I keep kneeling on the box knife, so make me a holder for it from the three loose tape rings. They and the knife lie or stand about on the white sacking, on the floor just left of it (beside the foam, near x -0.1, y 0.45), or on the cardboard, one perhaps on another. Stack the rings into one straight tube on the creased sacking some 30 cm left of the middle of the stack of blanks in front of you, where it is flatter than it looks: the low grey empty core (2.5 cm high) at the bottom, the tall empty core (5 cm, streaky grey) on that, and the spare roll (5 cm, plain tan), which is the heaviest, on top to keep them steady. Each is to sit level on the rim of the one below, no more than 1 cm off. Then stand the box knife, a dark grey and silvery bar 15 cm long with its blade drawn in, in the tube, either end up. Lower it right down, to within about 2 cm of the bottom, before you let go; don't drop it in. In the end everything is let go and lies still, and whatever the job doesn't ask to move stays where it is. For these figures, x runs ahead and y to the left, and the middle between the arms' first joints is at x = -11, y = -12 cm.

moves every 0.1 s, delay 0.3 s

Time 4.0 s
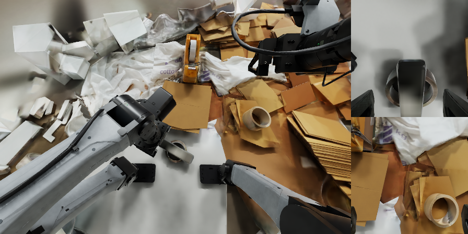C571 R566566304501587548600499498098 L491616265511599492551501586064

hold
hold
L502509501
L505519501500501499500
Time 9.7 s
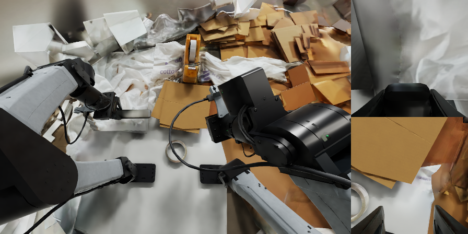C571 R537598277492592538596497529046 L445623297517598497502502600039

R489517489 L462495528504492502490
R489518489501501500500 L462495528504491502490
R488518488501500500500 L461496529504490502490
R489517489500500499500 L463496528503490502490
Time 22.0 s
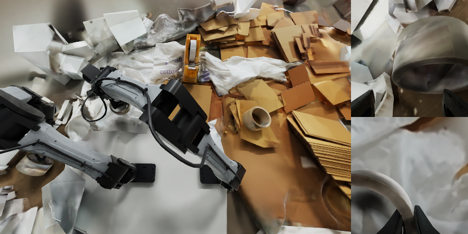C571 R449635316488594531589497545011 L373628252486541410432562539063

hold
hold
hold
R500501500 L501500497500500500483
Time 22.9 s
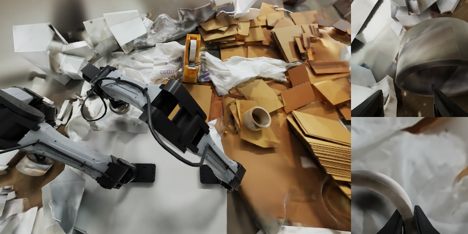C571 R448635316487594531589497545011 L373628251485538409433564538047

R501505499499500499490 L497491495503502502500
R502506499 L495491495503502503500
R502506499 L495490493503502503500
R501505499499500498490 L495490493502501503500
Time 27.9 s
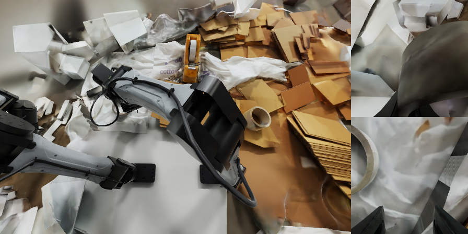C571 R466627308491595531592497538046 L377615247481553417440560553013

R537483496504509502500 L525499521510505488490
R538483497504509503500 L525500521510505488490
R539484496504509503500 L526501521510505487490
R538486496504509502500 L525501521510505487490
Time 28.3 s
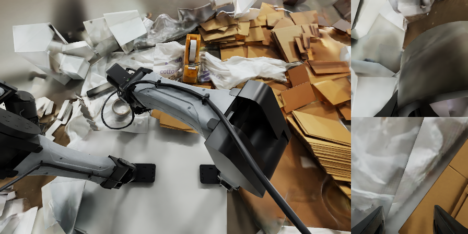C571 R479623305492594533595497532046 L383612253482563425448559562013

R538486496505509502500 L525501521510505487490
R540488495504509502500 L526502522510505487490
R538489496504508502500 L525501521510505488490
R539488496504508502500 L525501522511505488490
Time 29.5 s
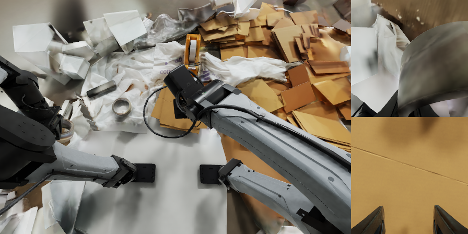C571 R518614297497592540600500508046 L402609270492585448475549583013

R536497490501503501500 L523498524511506488490
R537498490501503501500 L523498525511506487490
R535498490501503500500 L522499525511506488490
R534498490501502500500 L522499526511505488490
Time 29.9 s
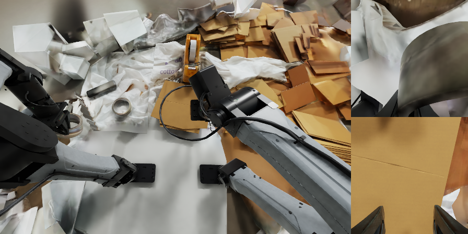C571 R531612294499591542600501500046 L408610274499589454484545588013

R536498489501502501500 L523499527511505487490
R534499490500501501500 L522498526511505488490
R533499490500500501500 L522499526511505487490
R533500490500500501500 L523499527511505486490
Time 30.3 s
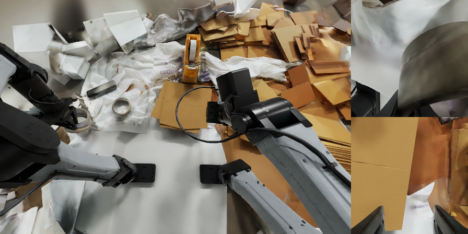C571 R545611291502590543600502491046 L414610279507592461494540592013

R531500490501499501500 L522499527511505487490
R531500491501499502500 L524501527510505486490
R532501491501499502500 L525503528510505485490
R529501492501498502500 L523504527509505486490
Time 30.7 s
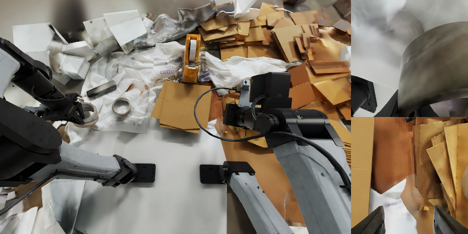C571 R559610288506590544598502483046 L420610284515594468501532595013

R528501493501497502500 L523506528509505485490
R530501494502498502500 L523509530509505485490
R529499496502498502500 L523509529509505485490
R531497498503498501500 L524511529509505485490
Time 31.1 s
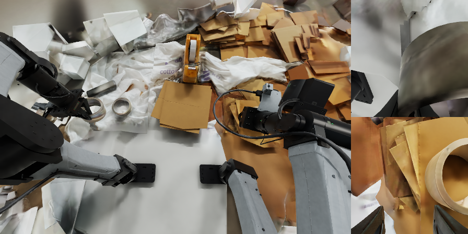C571 R572610284508590544597503475046 L425610288523594474509525596013

R533495501505498500500 L523512527508505484490
R533492503506498499500 L523513525507505485490
R523491506506497499500 L519510520506503487490
R519493508505497499500 L517511516505503488490
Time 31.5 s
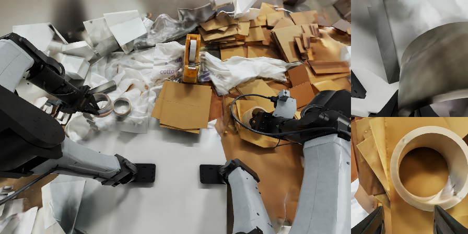C571 R583613280507591541595506470046 L431612294532592479516516597013

R518494508505498499500 L515513513504502489490
R519496508504500499500 L515515511503503489490
R517495507504500499500 L515514508501502489490
R515495507504500499500 L514513507501502489490
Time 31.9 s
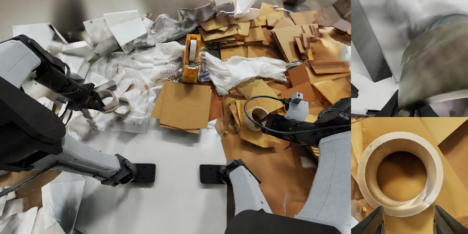C571 R591614279507590543595507469046 L434614298538591484520509598013

R513494507504500498500 L513512506501502490490
R513494507504500498500 L513512506501502491490
R513494507504500499500 L512512506501502491490
R513494507504500499500 L512512506500501491490
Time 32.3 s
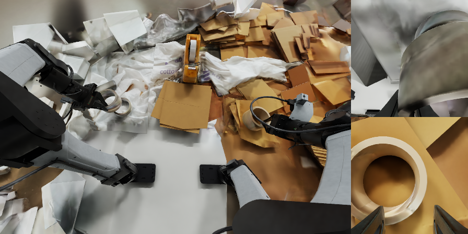C571 R595615279508590543594508467046 L435616300542589485523505597013

R511493507504500499500 L512510505500501491490
R508492507504499499500 L511508504500500492490
R506492507504499499500 L510507504500500493490
R505492507504499498500 L510507504499500494490
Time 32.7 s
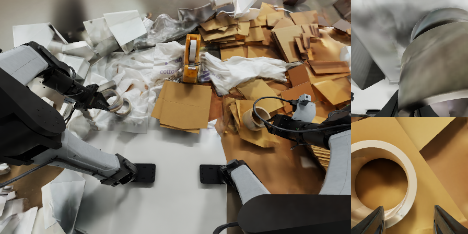C571 R598616279508590543594508466046 L436618300545588486524503597013

R505492507504500498500 L509507504499500494490
R505492506503500499500 L509507504499500494490
R504493505 L508505503500500495490
R502495503 L506502502500500497490
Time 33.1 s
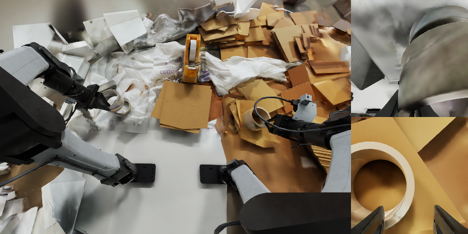C571 R599616279508589544594508467046 L436618300546588486525502597013

L503501501
hold
hold
hold
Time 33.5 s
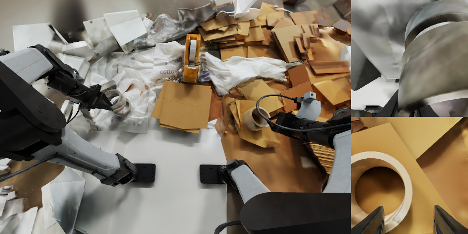C571 R600614281509588546594508467046 L438619301550586486524502597013

hold
R500506503 L503502500501500503490
R500511506500500501500 L506504499502500506490
R500516508 L508505497502500509490
R497521508500500503500 L506501496503499513490
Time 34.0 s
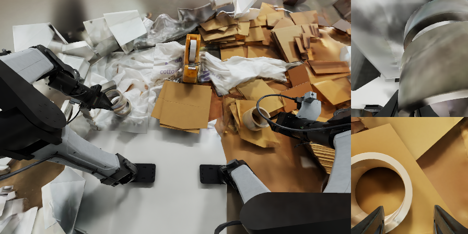C571 R600614281509588546594508467046 L438620301550585486525501597013

R492520504499500504500 L501496497502498511490
R490521502498500505500 L497497496501497510490
R491519503498500504500 L495500497501497509490
R491519503498500503500 L496501496500497509490
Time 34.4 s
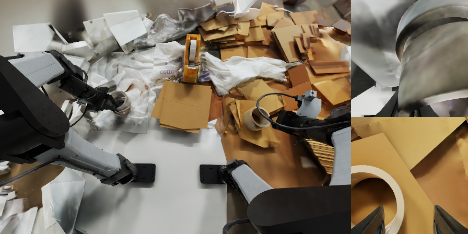C571 R603616284511587548594507467046 L442624301545588488527499596013

R490517500498500503500 L496498497500497508490
R491516500498500503500 L495497498500498506490
R492517500498500503500 L495497498501498505490
R491518501498499503500 L495499499501498505490
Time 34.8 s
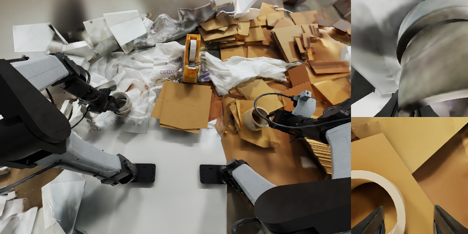C571 R603619286510587548594508467046 L443626301540591489526500596013

R491519500498499503500 L495500498501498505490
R491516500498499502500 L495499498500498504490
R490513498498500502500 L495498498500498504490
R490511498498500502500 L495498498500498504490
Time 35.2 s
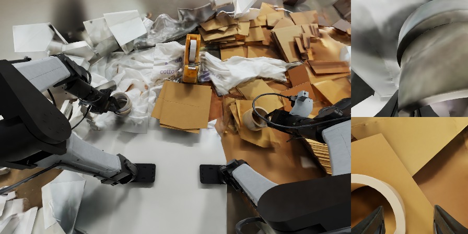C571 R603621287510587549594508467046 L443627301539591489526500597013

R492510497498500502500 L495498498500498504490
R492510497498500502500 L495498498500498504490
R492510497498500502500 L495498498500498504490
R494507497 L495498498499498504490
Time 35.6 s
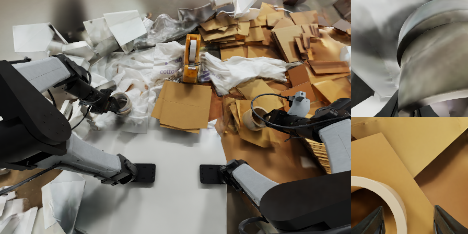C571 R603623287509587549594509467046 L443627301539592490526500597013

R497504498 L495498499499499504490
R499502499 L496498499499499503490
L496499499
L497499499
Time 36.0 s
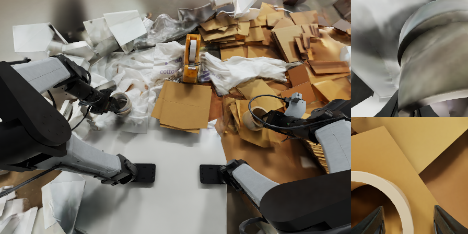C571 R601625287507588548594510467046 L443627301538592491525500597013

L498500499
L498500500
hold
hold
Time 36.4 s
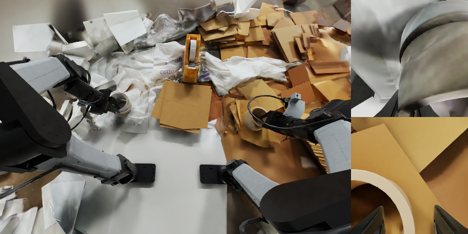C571 R600625286507588547594510466046 L442627301537593490524501597013

R500500500500499500460 L499500500500500500540
R500500500500499500460 L499500500500501500540
R501500499499500499478 L501499501501501499538
R502500498499500499485 L503499503502500498513
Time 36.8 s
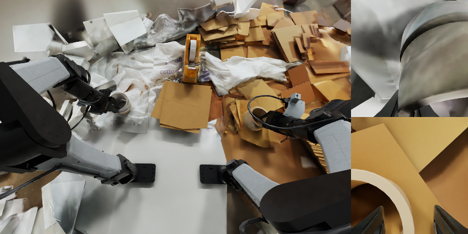C571 R600625287507588547594510467034 L442627300536593490524501597019

R502501498499500499485 L504499503502500498506
R501500499499500499485 L504498503
L503499502
R502500499 L502499502
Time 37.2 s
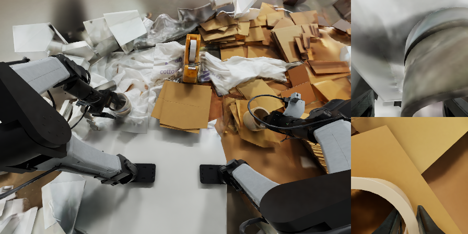C571 R600625287507587548594511467016 L441627300534593489525503597063

R501490499 L501494502
R500479499 L498488502
R489473503500497498490 L496485504
R477468511504495497490 L494483506
R474467517507494496490 L493484506
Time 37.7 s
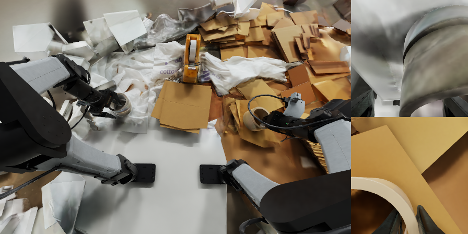C571 R600625286506589546593511466016 L441627300535593489524502597064

R470471517507495498490 L493484504
R466476515506496499490 L493484504
R466480513506497500490 L493484504
R463483511505498501490 L489484506502498501500
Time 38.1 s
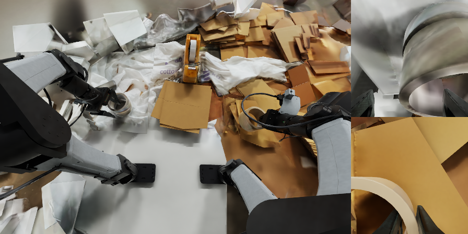C571 R592619286505590544596507473016 L441624301535593488525503597064

R459488509503498503490 L487482507502496502500
R461492507502499504490 L486484507502495502500
R462492507503500503490 L485487507502494503500
R460492506502500503490 L483489508501493503500
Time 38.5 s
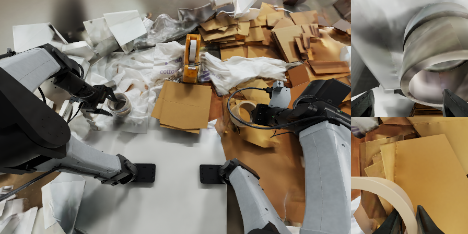C571 R581614291505588548598504482016 L439620301535593489524502597064

R462492506502500503490 L483490508500492503500
R463493506502500503490 L482492508499492502500
R462492507502500503490 L482495507498492502500
R464492507503501503490 L482499506497492502500
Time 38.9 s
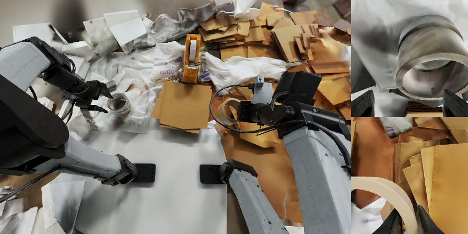C571 R567612294502587549599504490016 L435616304533594494519499598064

R464490508503501503490 L482501506497492502500
R463489510504501502490 L481501507497492502500
R465488512504501502490 L482501506497492502500
R464486514504501503490 L481502506497492502500
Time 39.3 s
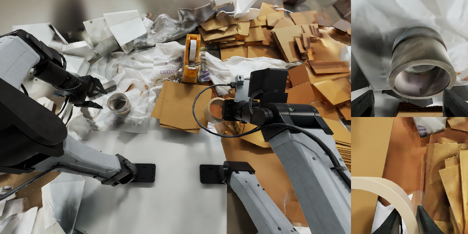C571 R554612295499587548600503497016 L431613307532595498513498599064

R462483516505501503490 L480502506496492502500
R462482516506500503490 L480503506496492502500
R461482516505500503490 L480504506496492502500
R460483516505500503490 L479504506496492503500
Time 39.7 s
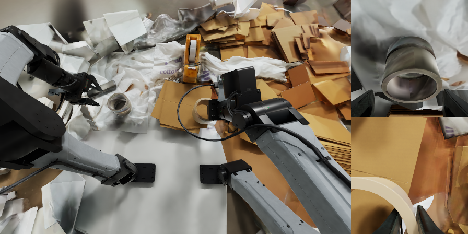C571 R542612296497588548600502503016 L427612310530595501506497600064

R461483516505500504490 L480504505496492503500
R460484515505500504490 L480505505496492503500
R457484515505499504490 L479505505496491502500
R459484515505499504490 L480506505496492502500
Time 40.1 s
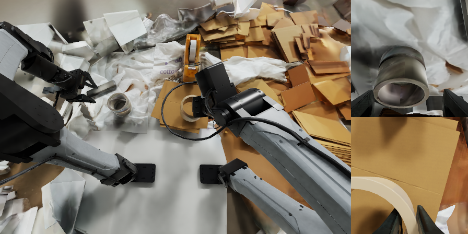C571 R529611299496587549600500509016 L422612314529596503500497600064

R458485515504499504490 L480506505496492502500
R456485515504498504490 L480507505496491502500
R457485514504498504490 L480507505496492502500
R457486513504498504490 L480507505496491503500
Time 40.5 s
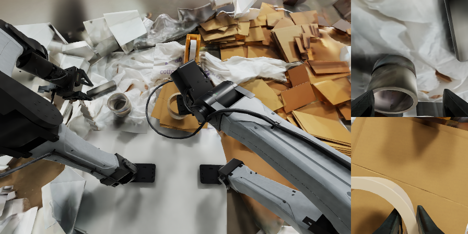C571 R517610302494586550599499514016 L417612317526596505493497600064

R455485514504497504490 L479508505497491503500
R457486513504497504490 L480508504497492503500
R455487513503497504490 L479509505496492502500
R453487513503497504490 L478509507497491503500
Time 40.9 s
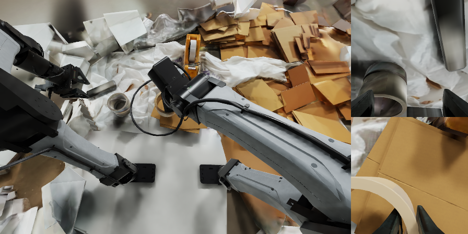C571 R505609305492586550598497520016 L413612319524597507486496599064

R456488512503497504490 L479510506497492503500
R456489511503497504490 L479510505496491503500
R455489511503496504490 L477510507497491503500
R456489510502497504490 L478511506497492503500
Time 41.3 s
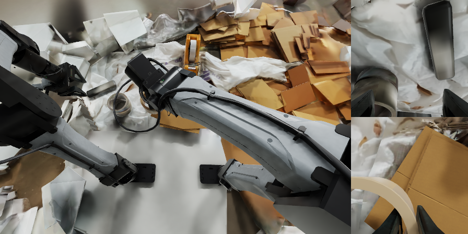C571 R491609309489585551597497526016 L408613322522597508480496598064

R456491510502496503490 L479512506497491503500
R454491510502496503490 L478513507497491503500
R457492509502496503490 L479513506497492503500
R456493508502495502490 L479515506497491503500
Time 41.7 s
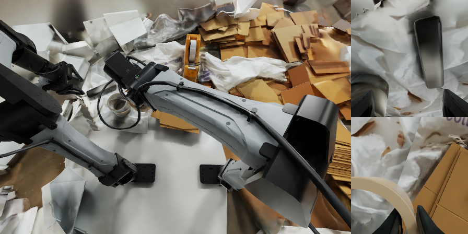C571 R478608312486584552595496531016 L404614325520598509474496596064

R457494508502495502490 L479516505497491503500
R459494508502495502490 L481516505497492503500
R471494505501496502490 L484514502497493502500
R475496505501497502490 L486513501497494502500
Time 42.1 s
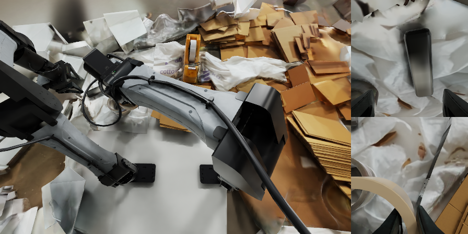C571 R465609315484584552593496536016 L400616328517598511468496594064

R477496505502497502490 L487513501498494502500
R476498504502497502490 L488514501498495503500
R479499502501497502490 L490515499497495502500
R481497503501497503490 L492516496495495501500
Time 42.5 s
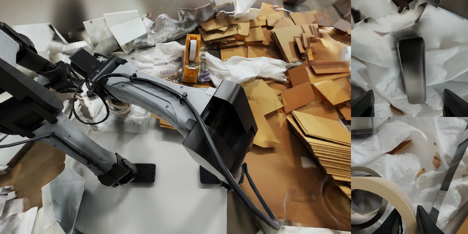C571 R457610317482584552592495539016 L397618330516598511463495593064

R482495503501497503490 L494517495495496500500
R482494503501498503490 L493518495495496500500
R482495502501498503490 L494518495495496500500
R482496501501497503490 L494519495495496500500
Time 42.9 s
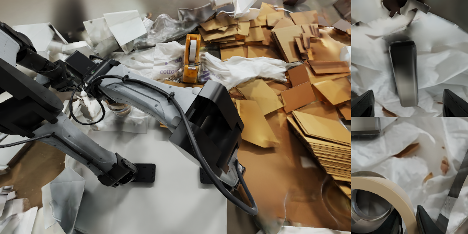C571 R453612317482584552591494542016 L395618331513598514460492592064

R485496501500498503490 L495519494495497500500
R488495501500498503490 L496519493494497499500
R490493501500499503490 L497518492494498499500
R490493500500499503490 L497518492494498499500
